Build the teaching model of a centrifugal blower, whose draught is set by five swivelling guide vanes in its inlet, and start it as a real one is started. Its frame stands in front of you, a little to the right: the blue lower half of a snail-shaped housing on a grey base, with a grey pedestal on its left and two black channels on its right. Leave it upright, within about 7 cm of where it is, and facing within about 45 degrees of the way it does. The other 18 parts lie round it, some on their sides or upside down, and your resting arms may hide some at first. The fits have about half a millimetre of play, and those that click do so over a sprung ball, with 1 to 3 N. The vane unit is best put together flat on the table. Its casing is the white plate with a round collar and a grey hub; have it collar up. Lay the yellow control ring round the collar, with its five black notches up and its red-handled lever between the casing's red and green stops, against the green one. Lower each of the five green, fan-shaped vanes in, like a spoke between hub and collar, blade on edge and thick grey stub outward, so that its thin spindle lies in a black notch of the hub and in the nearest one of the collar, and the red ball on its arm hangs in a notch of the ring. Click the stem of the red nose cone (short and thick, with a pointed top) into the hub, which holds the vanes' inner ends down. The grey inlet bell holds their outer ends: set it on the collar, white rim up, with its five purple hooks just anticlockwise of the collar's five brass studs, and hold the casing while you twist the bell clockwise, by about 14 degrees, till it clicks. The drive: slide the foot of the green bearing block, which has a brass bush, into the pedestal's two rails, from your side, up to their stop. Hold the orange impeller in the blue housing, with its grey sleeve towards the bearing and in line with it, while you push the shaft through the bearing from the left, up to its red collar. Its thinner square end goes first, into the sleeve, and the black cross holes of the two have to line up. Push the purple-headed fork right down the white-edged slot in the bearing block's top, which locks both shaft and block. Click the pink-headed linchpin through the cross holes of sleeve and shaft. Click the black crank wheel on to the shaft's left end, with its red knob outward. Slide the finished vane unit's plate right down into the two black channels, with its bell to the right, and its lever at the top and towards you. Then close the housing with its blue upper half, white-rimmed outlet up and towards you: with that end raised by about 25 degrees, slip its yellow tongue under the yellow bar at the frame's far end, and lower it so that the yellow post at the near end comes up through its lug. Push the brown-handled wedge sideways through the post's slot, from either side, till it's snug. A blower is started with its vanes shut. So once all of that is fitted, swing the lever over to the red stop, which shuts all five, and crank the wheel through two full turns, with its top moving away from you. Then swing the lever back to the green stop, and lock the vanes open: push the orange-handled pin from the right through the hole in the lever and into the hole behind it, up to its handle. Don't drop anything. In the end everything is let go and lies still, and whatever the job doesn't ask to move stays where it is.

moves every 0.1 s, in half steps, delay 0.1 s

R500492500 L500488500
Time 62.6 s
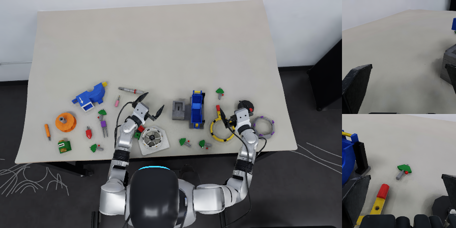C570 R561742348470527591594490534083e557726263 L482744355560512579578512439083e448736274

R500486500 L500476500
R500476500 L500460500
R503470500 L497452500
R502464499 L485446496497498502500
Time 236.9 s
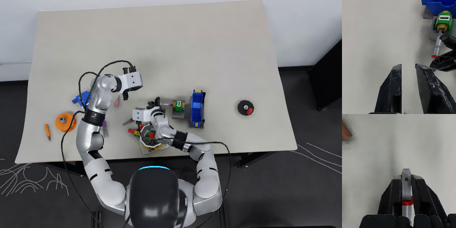C570 R478745352472567568504430571010e525716296 L471710356559571538520533408015e434691297

R517500500
R517500500
R517500500
R518500502
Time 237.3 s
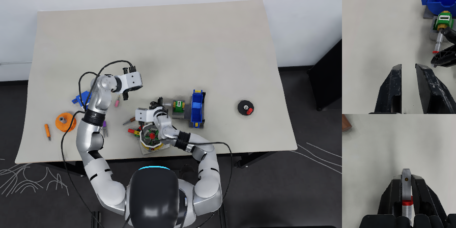C570 R480745351472567568504430571010e528716295 L471710356559571538520533408015e434691297

R518500502
R517498500
R517498500
R517498500
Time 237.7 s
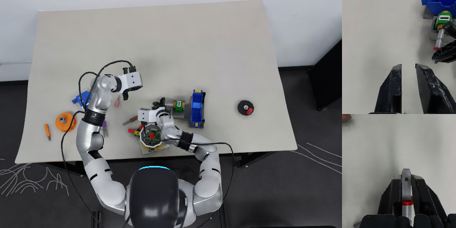C570 R483745351472567568504430571010e530716295 L471710356559571538520533408015e434691297

R518498502
R520500500
R518500502
R511498502
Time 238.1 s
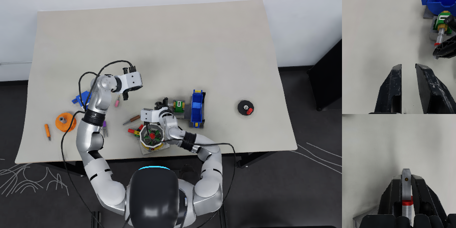C570 R485745351472567569504429571010e532717295 L471710356559571538520533408015e434691297

R507500503
R506500501
R506500501
R504500502
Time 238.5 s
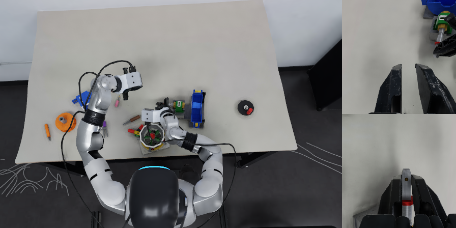C570 R486744351471567568504429571010e533717294 L471710356560571538520533408015e434691297

R505500504
R504500502
hold
hold
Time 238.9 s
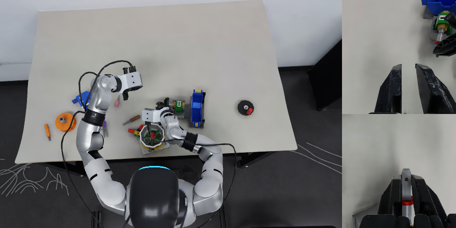C570 R486744351472567569505430571010e533717294 L471710356560571538520533408015e434691297

hold
R503500500500500500514 L500500500500500500526
R501500502500500500508 L500498500500500500526
R500500500500500500506 L500500500500500500515
hold
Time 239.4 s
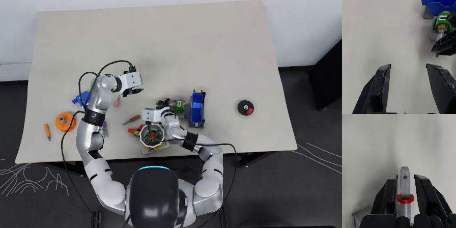C570 R487744351472567569505430571018e533717294 L471709356560571539520533408041e434691297

hold
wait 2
R501492492 L477508492498488497500
R505486484 L452516485496476495500
R511474475498500504500 L428524473494462492500
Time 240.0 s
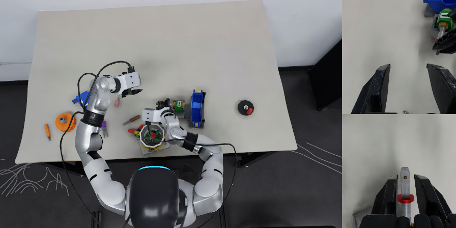C570 R487743350471568568505430571018e535716294 L464712355556571543530531410041e429693293

R516466474499502508500 L418524468495454489500
R518456474492508523500 L404526463493446487500
R520450476486514535500 L396526462494442485500
R521450478478518548500 L395528460494442485500
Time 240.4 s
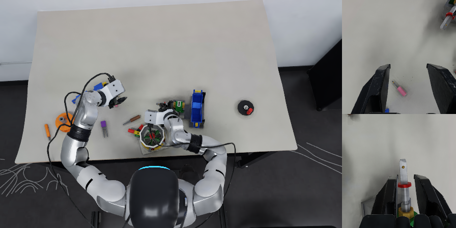C570 R489737346467567566515434574018e538717293 L448719349545571554556525421041e419697284

R522450482475522558500 L389524462497440485500
R523452484475524560500 L388520465498440487500
R524454485475524560500 L384520466498438487500
R521460485475522560500 L384518466499438486500
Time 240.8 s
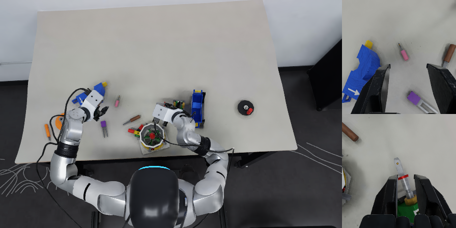C570 R493730342453563562545457578018e539720290 L428727341527572563583516446041e413701271

R523464484475522560500 L378522465498438487500
R522470482475520560500 L375522464498436487500
R524472482475522560500 L370522463496434488500
R520478480475520560500 L372530459495436486500
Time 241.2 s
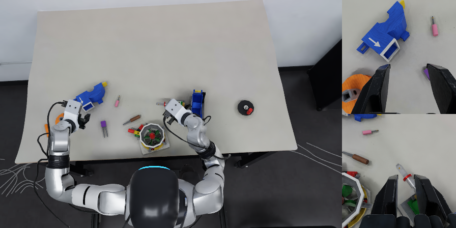C570 R496724340440552561566490574018e537725286 L408733334508573568598508480041e411704264

R522480482473520559500 L371534458493436487500
R519488482476518552500 L392536467493446490500
R514492482478516548500 L414538473493458493500
R511498485481512538500 L441538483495474496500
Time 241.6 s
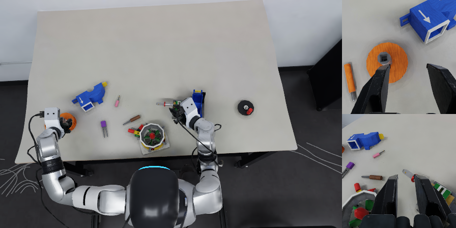C570 R500721337432538562572525564018e531729282 L390738329492575565599499512041e411706262

R515498489485512531500 L459538490496482501500
R510502490487510519500 L478530496497492502500
R506506491488508514500e463500497 L487524499495496504500
R502506496492504503500 L490514497
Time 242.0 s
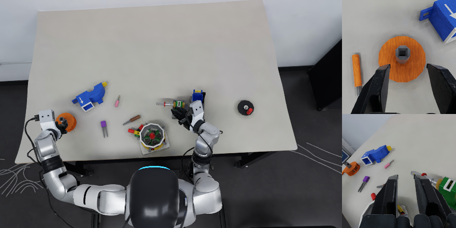C570 R503721336431530566571543555018e524731280 L386743330488576564598499519041e412707264

R496504495 L494510495
R489500495 L494508492
R486500495502494499500 L494506492
R486500495502494499500 L494506492
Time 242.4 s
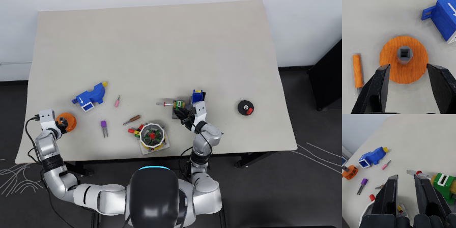C570 R504721336432531566572544554018e523731280 L386743330488576564598499520041e412707265

R489500495502494499500 L494506492
R495502496 L495504494
R496502498 L498502497
hold
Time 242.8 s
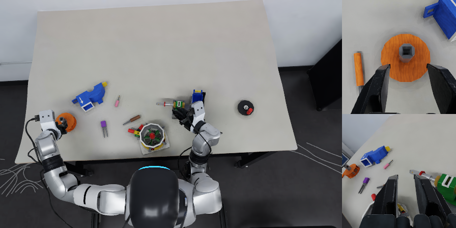C570 R502721336430530565571543556018e522731280 L385744329487577563598500520041e412708264

hold
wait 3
L497510507
L496520515
L495516514
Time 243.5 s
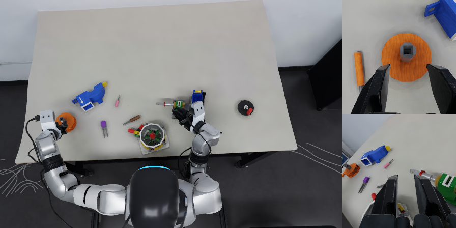C570 R502721335430531565571543556018e522731280 L385745330486577563598501520041e412708265

L498520511
L498520511
L499518516
L500514510
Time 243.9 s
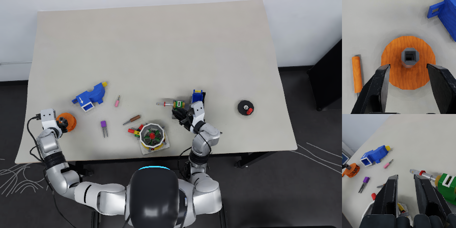C570 R502721335430531565571543556018e522731280 L384748332486577563598501520041e413708268

L501514509
L503514510
L502516513
L499516513
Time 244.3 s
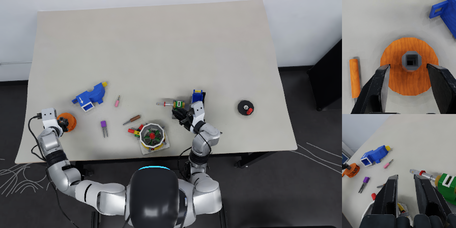C570 R502721335430531565571543556018e522731280 L384750333486577563598501520041e414709270

L501514509
L502508506
L505504504
L506502505
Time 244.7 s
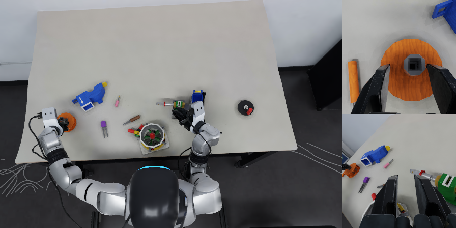C570 R502721335430531565571543556018e522731280 L383751334486577562598502521041e415709271

L506502505
L506502505
L504502502
hold
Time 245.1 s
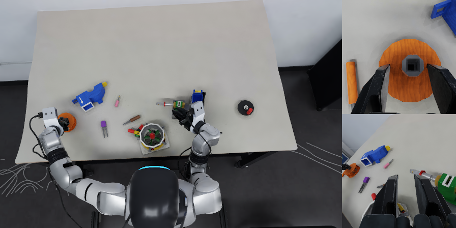C570 R502721335430531565571543556018e522731280 L383751334486577562598501520041e415709272

hold
hold
L501500502502500499467
L501500502502500499467
L501500502502500499480
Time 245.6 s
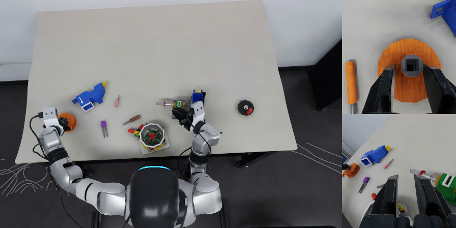C570 R502721335430531565571543556018e522731280 L384751335487577563598501520020e415709272

L500500500500500500490
L499500498500500500490
L499500498500500500490
R531506505500498493500
R559510509501498484500
